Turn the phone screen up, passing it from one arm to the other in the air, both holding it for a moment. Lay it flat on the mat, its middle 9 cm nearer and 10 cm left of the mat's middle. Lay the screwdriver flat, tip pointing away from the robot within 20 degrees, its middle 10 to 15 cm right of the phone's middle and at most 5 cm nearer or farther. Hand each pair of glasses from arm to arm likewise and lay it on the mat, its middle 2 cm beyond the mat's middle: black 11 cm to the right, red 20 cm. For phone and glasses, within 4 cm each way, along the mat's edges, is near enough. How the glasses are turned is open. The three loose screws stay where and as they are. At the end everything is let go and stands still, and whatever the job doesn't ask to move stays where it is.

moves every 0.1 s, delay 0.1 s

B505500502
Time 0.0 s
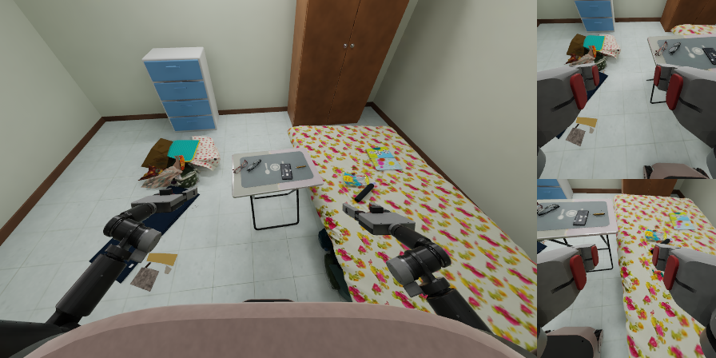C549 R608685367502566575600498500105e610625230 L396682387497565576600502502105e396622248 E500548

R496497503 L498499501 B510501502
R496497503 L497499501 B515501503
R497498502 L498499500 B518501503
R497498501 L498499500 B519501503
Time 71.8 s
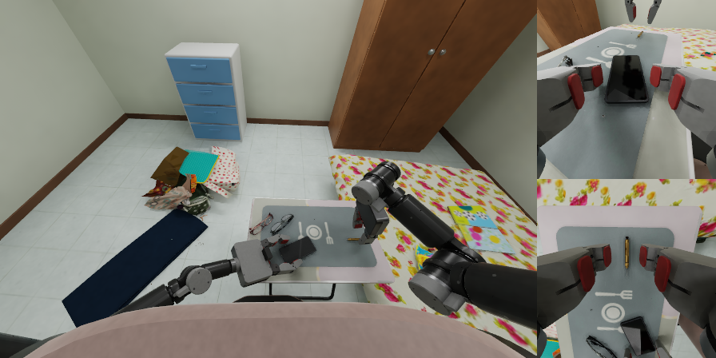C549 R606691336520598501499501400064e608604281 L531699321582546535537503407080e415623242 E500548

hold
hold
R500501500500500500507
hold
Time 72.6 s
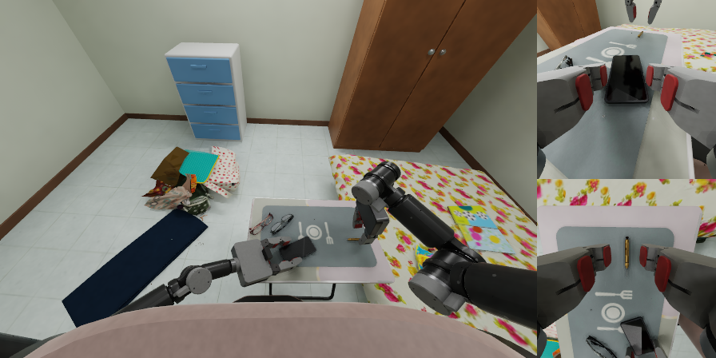C549 R606691336520598501499501400062e608604281 L531699321582546535537503407079e415623242 E500548

hold
R500500500500500500505
hold
hold
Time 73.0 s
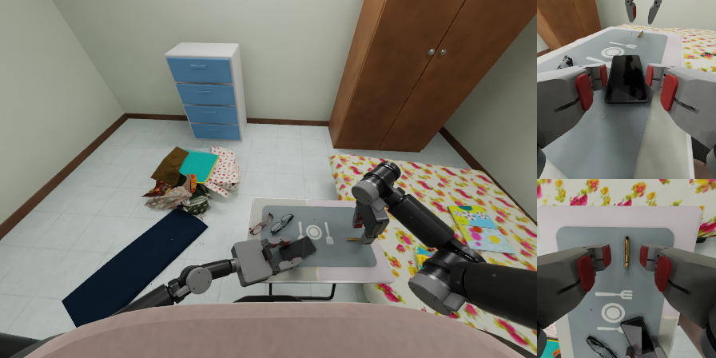C549 R606691336520598501499501400063e608604281 L531699321582546535537503407077e415623242 E500548

hold
hold
R500500500500500500506
hold
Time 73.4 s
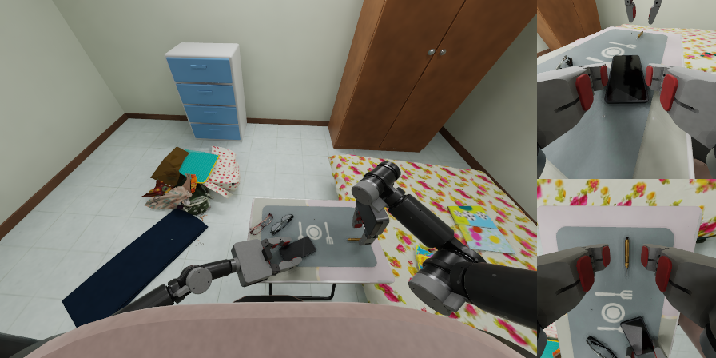C549 R606691336520598501499501400062e608604281 L531699321582546535537503407078e415623242 E500548

hold
hold
hold
R500500500500500500507
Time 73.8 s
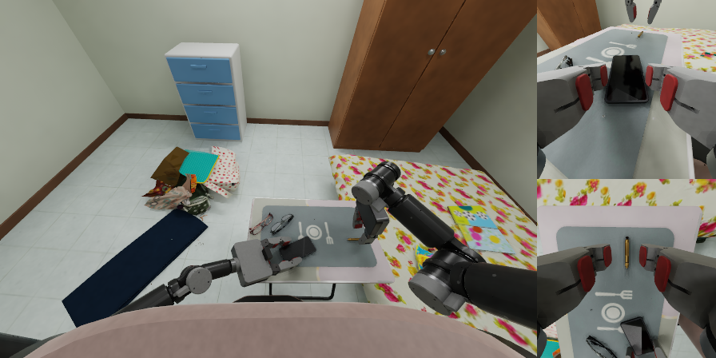C549 R606691336520598501499501400065e608604281 L531699321582546535537503407079e415623242 E500548

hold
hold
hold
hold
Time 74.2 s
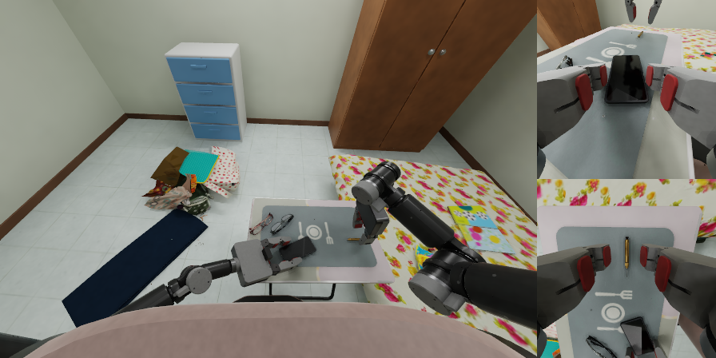C549 R606691336520598501499501400061e608604281 L531699321582546535537503407079e415623242 E500548

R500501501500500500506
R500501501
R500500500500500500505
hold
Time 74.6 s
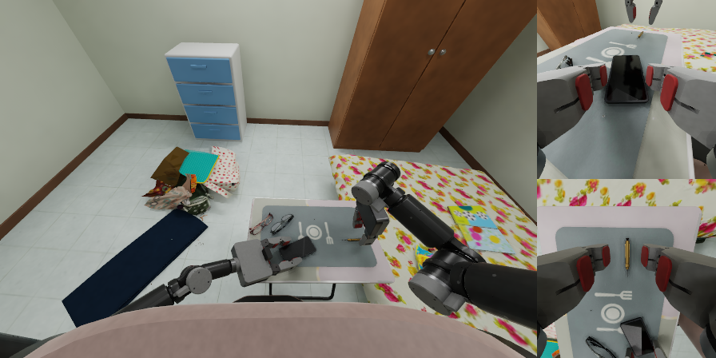C549 R606691336520598500499501400061e608604281 L531699321582546535537503407077e415623242 E500548

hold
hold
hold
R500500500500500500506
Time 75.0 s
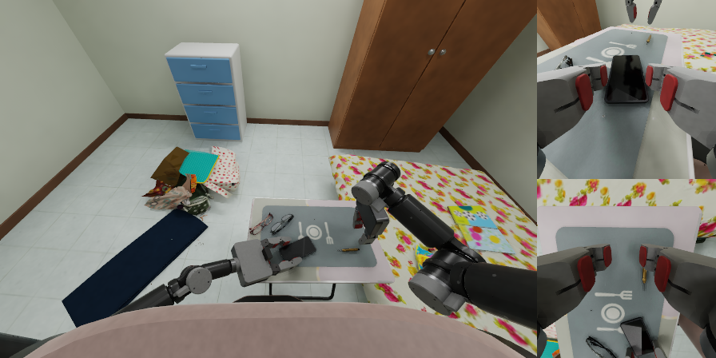C549 R606691336520598500499501400065e608604281 L531699321582546535537503407078e415623242 E500548

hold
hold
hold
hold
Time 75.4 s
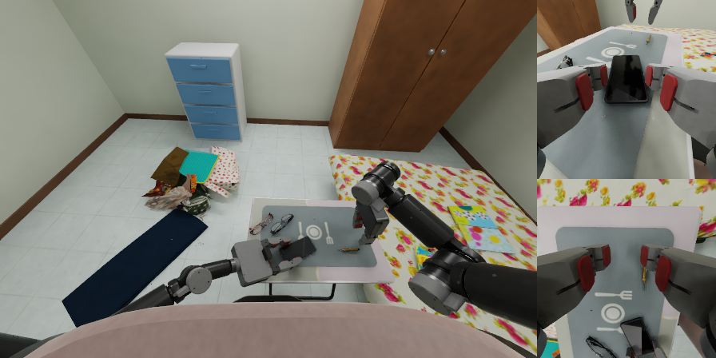C549 R606691336520598500499501400059e608604281 L531699321582546535537503407079e415623242 E500548

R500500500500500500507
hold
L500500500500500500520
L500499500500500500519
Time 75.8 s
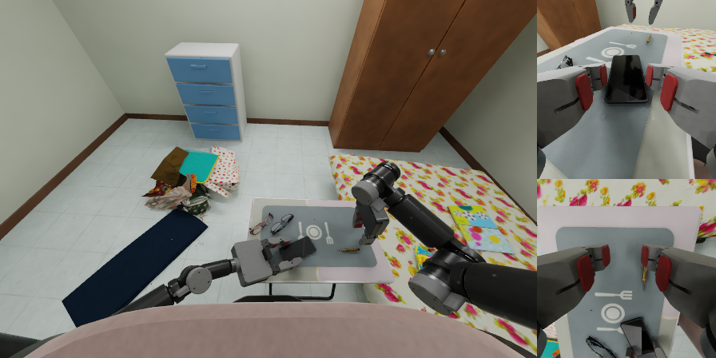C549 R606691336520598500499501400061e608604281 L531699321582546534537503407090e415623242 E500548

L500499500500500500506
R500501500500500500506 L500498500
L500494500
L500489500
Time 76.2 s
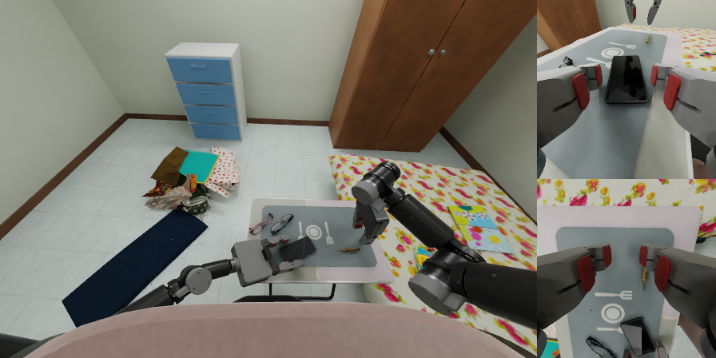C549 R606691336520598500499501400062e608604281 L531698321582546534537503407096e415623241 E500548

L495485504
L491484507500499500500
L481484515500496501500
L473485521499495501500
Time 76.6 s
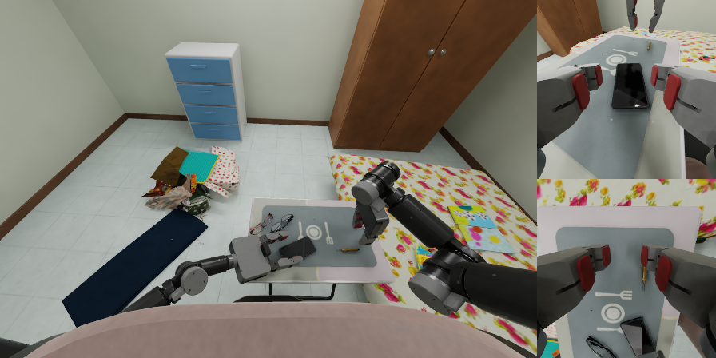C549 R606691336520598500499501400061e608604281 L529692323581546536538503408097e415624238 E500548

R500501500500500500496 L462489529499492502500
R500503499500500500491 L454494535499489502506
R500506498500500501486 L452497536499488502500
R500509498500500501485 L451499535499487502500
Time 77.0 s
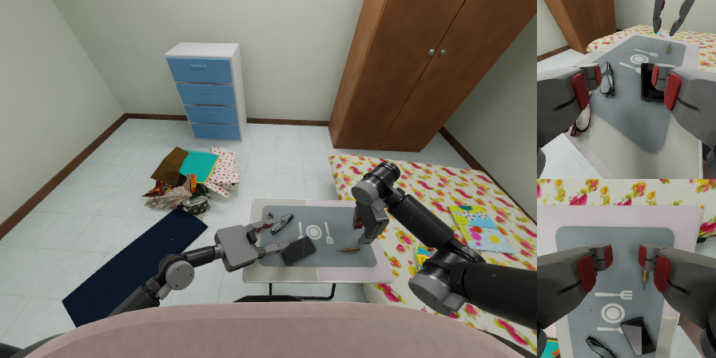C549 R606692336519598501499501400047e608605280 L512687336575548545550503414100e414624234 E500548

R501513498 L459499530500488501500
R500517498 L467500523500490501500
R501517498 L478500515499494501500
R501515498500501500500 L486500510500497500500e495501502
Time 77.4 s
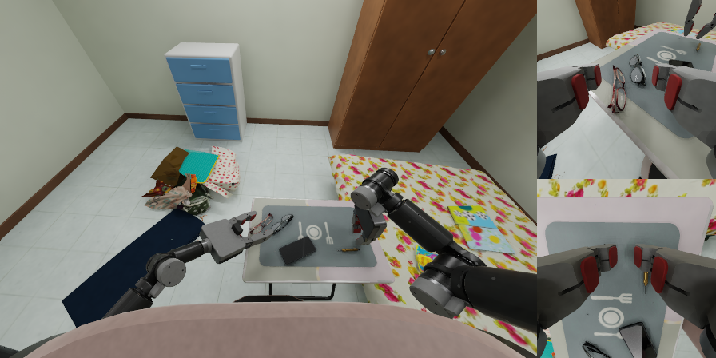C549 R606698335518598501499501400034e608606279 L496687347566550556563503422100e414624232 E500548

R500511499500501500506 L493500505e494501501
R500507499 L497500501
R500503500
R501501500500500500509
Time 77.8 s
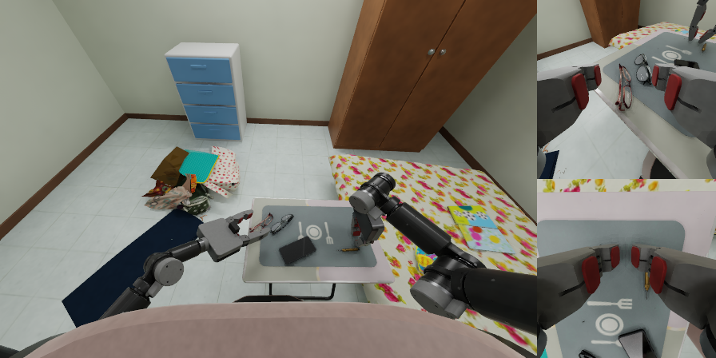C549 R606702334518598500498501400037e609607278 L494688348565550557564503423101e413624232 E500548

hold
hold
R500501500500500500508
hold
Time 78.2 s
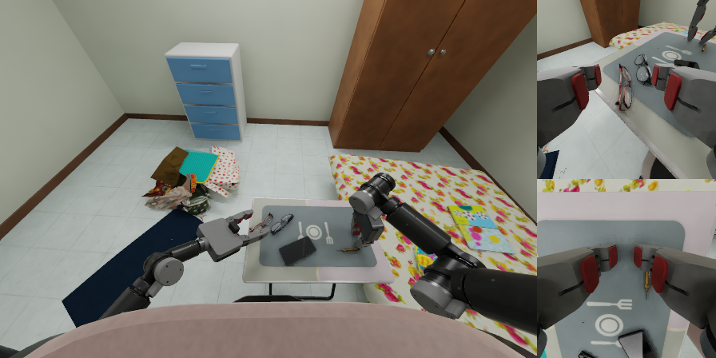C549 R606702334518598500498501400034e609607278 L494688349565550557564503423100e413624232 E500548

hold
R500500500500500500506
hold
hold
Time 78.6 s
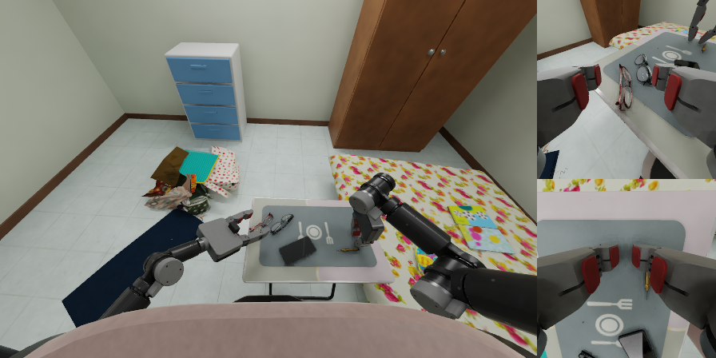C549 R606702335518598500498501400033e609607278 L494687349565550557564503424100e413624232 E500548

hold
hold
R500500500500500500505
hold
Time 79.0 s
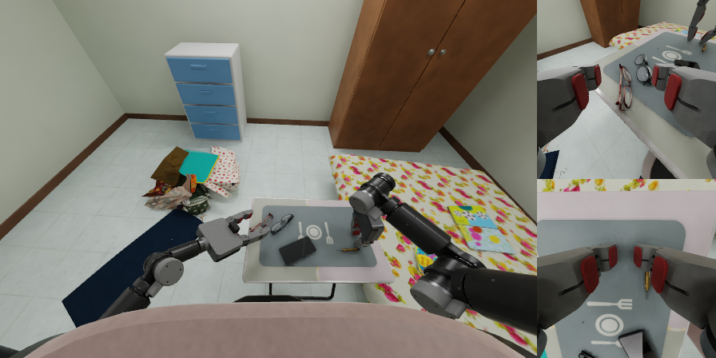C549 R606702335518598500498501400037e609607278 L494687349565550557564503424100e413624232 E500548

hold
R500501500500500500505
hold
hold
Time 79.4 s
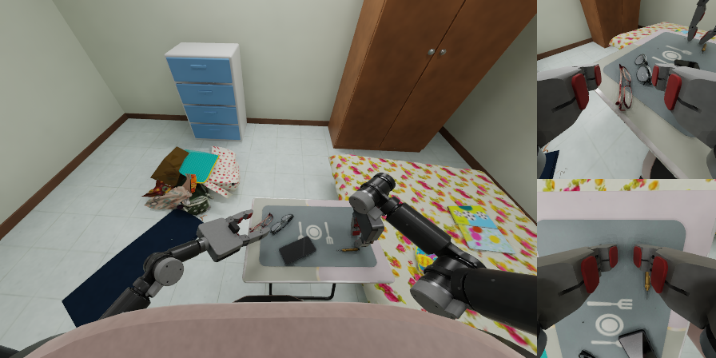C549 R606702335518598501499501400027e609607278 L494687349565550557564503424100e413624232 E500548

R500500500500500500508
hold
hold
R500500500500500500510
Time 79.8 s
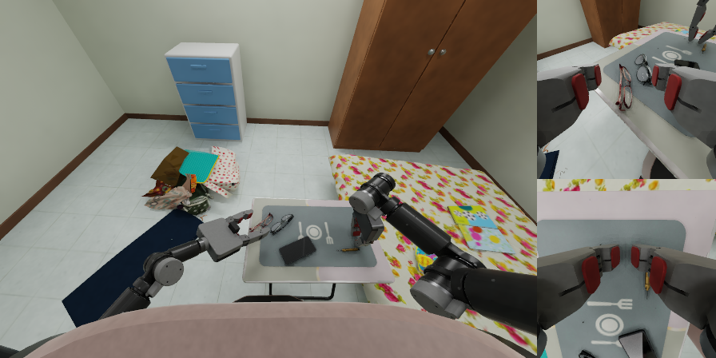C549 R606702335518598501499501400032e609607278 L494687349565550557564503424100e413624232 E500548

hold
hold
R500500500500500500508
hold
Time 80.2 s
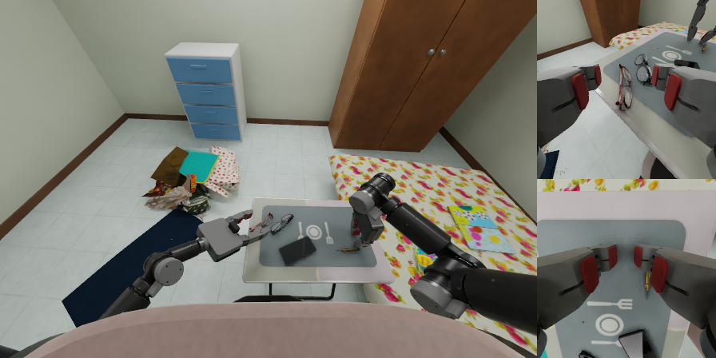C549 R606702335518598501499501400031e609607278 L494687349565550557564503424100e413624232 E500548

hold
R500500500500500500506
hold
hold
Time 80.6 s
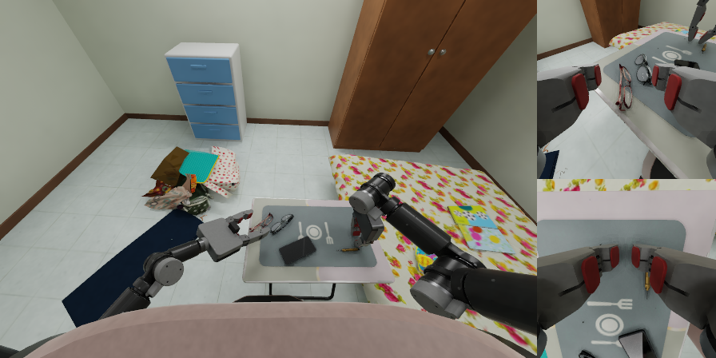C549 R606702335518598501499501400033e609607278 L494687349565550557564503424100e413624232 E500548

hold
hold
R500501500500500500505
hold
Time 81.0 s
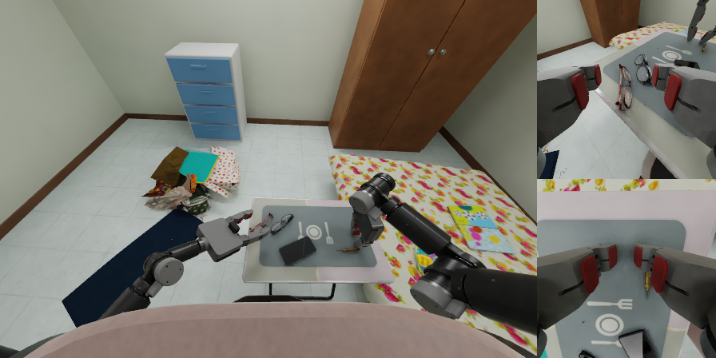C549 R606702335518598501499501400036e609607278 L494687349565550557564503424100e413624232 E500548

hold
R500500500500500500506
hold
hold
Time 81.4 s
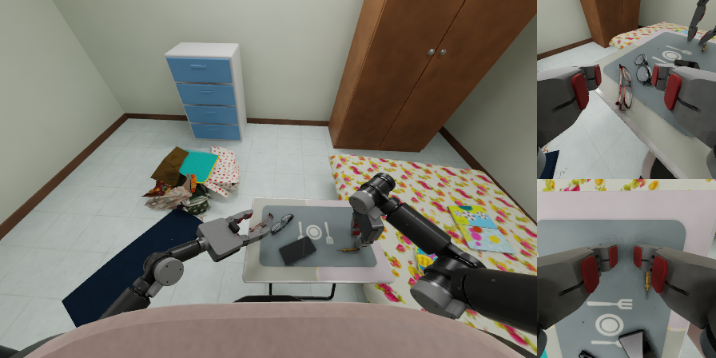C549 R606702335518598501499501400028e609607278 L494687349565550557564503424100e413624232 E500548

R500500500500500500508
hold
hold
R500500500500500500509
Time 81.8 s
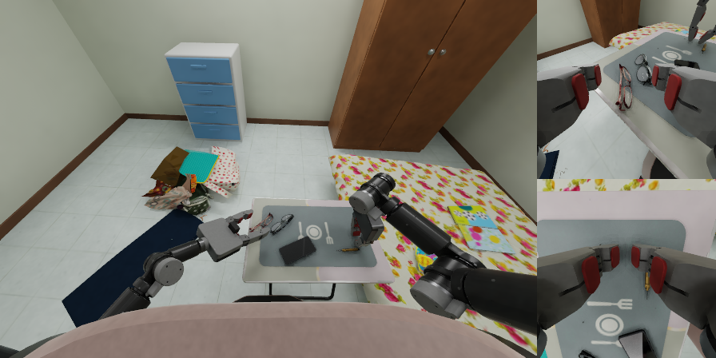C549 R606702335518598501499501400033e609607278 L494687349565550557564503424100e413624232 E500548

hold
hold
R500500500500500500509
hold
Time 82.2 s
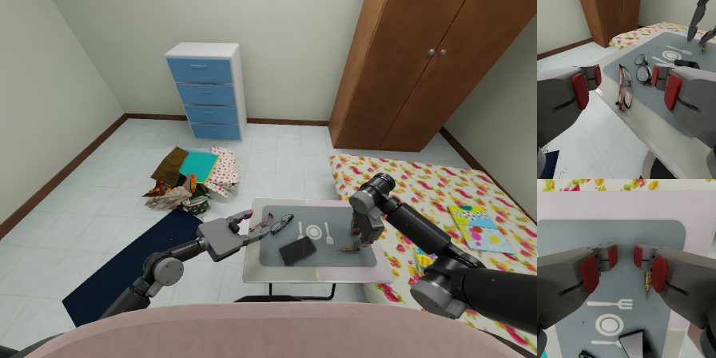C549 R606702335518598501499501400031e609607278 L494687349565550557564503424100e413624232 E500548

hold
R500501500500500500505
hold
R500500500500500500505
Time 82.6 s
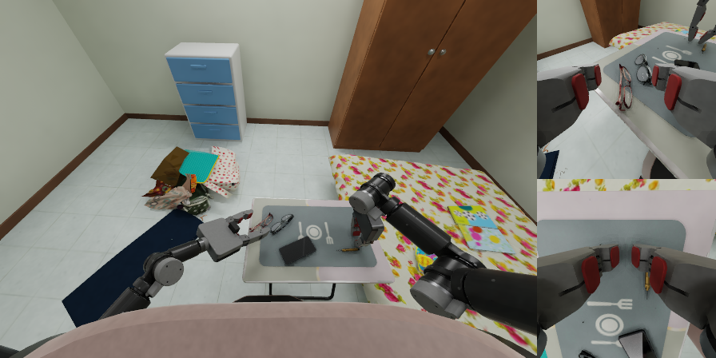C549 R606702335518598501499501400032e609607278 L494687349565550557564503424100e413624232 E500548

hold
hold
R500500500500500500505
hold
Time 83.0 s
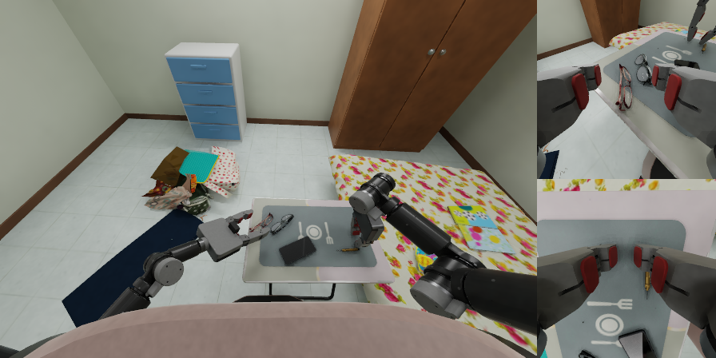C549 R606702335518598501499501400037e609607278 L494687349565550557564503424100e413624232 E500548

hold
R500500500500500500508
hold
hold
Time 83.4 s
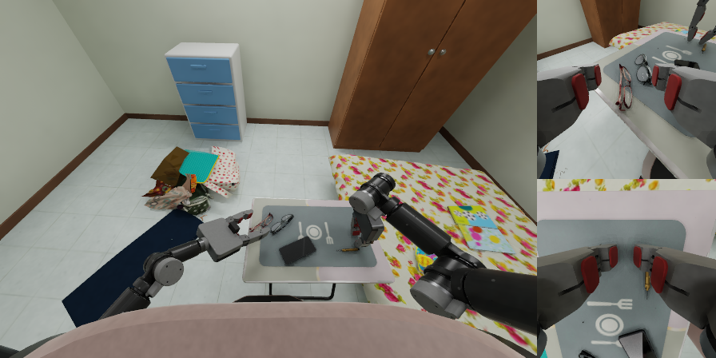C549 R606702335518598501499501400028e609607278 L494687349565550557564503424100e413624232 E500548

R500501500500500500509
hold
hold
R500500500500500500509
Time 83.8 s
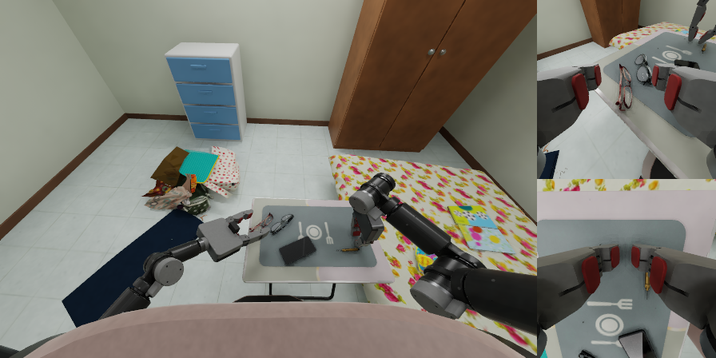C549 R606702335518598501499501400032e609607278 L494687349565550557564503424100e413624232 E500548

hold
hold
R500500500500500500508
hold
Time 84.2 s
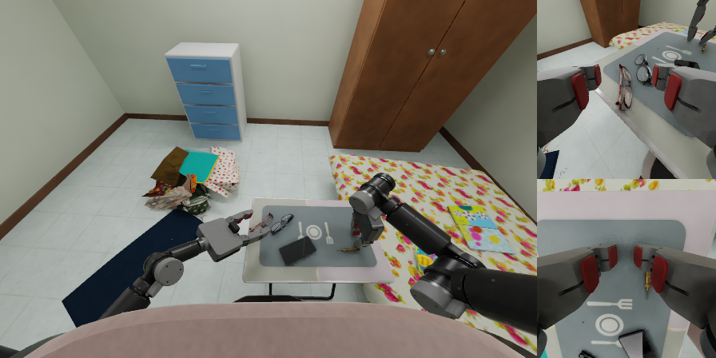C549 R606702335518598501499501400034e609607278 L494687349565550557564503424100e413624232 E500548

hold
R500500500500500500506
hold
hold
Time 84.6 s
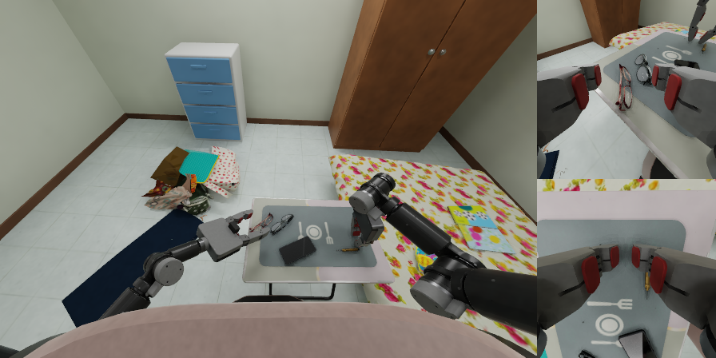C549 R606702335518598501499501400033e609607278 L494687349565550557564503424100e413624232 E500548

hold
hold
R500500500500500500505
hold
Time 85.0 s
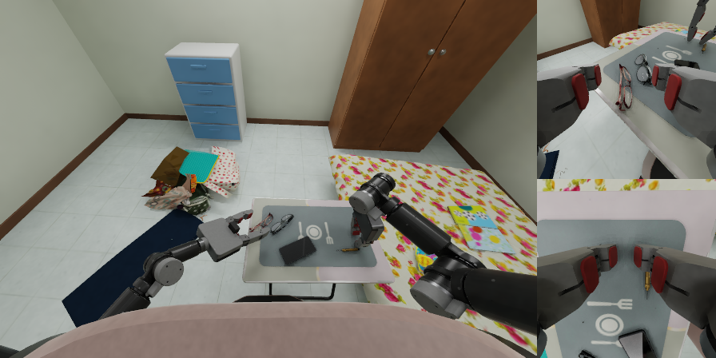C549 R606702335518598501499501400037e609607278 L494687349565550557564503423100e413624232 E500548

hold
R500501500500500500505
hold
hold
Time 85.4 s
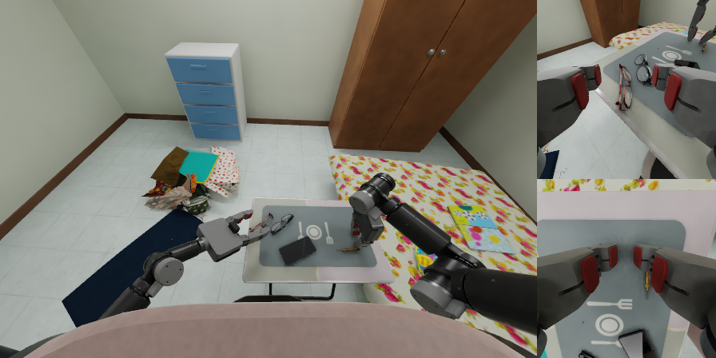C549 R606702335518598500498501400026e609607278 L494687349565550557564503423100e413624232 E500548

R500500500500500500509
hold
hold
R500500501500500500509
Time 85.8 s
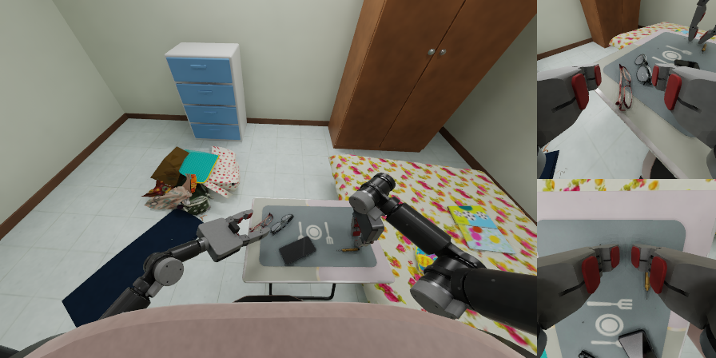C549 R606702335518598500498501400037e609607278 L494687349565550557564503423100e413624232 E500548

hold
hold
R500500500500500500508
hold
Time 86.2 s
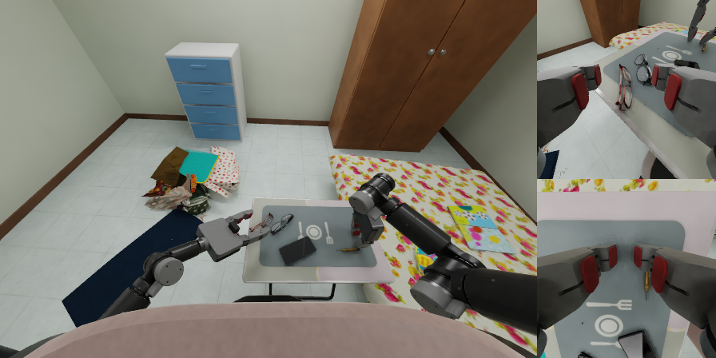C549 R606702334518598500498500400031e609607278 L494687349565550557564503423100e413624232 E500548

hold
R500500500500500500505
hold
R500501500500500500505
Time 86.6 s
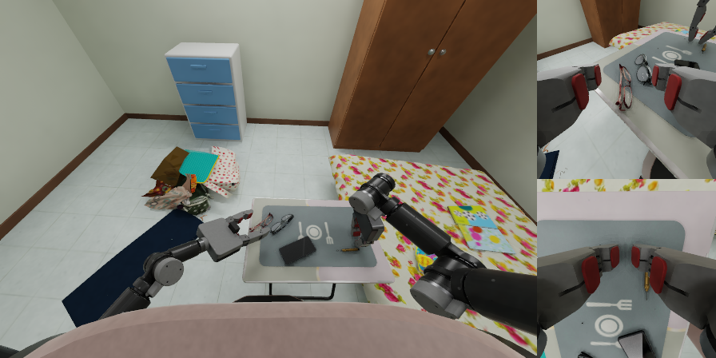C549 R606702334518598500498500400035e609607278 L494687349565550557564503423100e413624232 E500548

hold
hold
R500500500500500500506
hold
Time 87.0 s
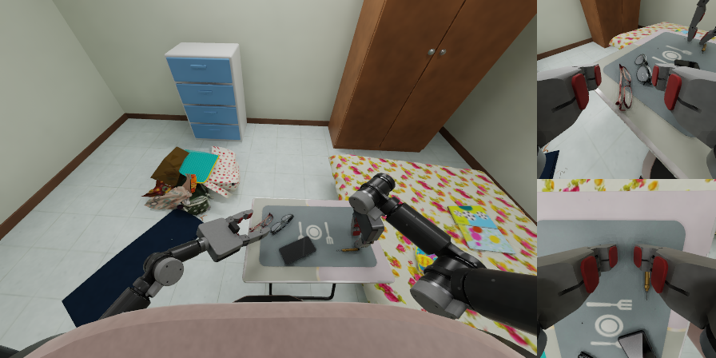C549 R606702334518598500498501400037e609607278 L494687349565550557564503423100e413624232 E500548

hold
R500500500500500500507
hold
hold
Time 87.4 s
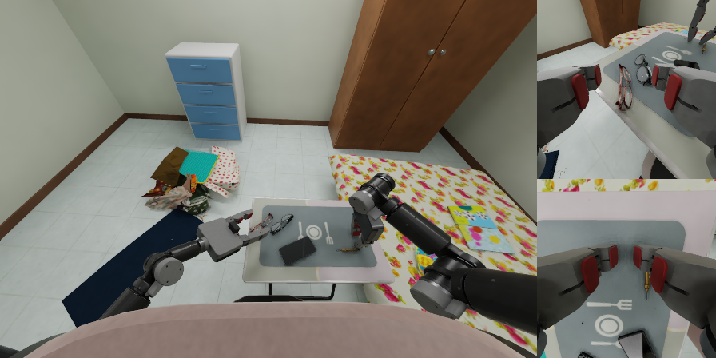C549 R606702334518598500498501400026e609607278 L494687349565550557564503423100e413624232 E500548

R500501500500500500509
hold
hold
R500500500500500500509
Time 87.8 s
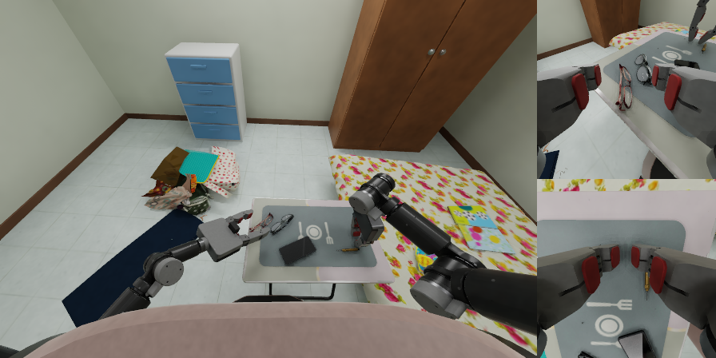C549 R606702334518598500498501400037e609607278 L494687349565550557564503423100e413624232 E500548

hold
hold
R500500500500500500509
hold
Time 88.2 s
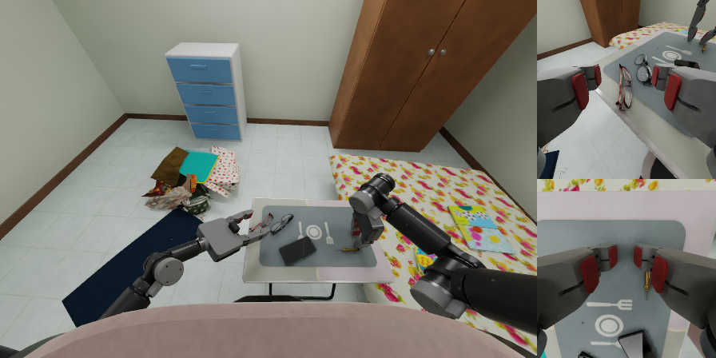C549 R606702334518598500498501400031e609607278 L494687349565550557564503423100e413624232 E500548

hold
R500500500500500500505
hold
R500500500500500500505
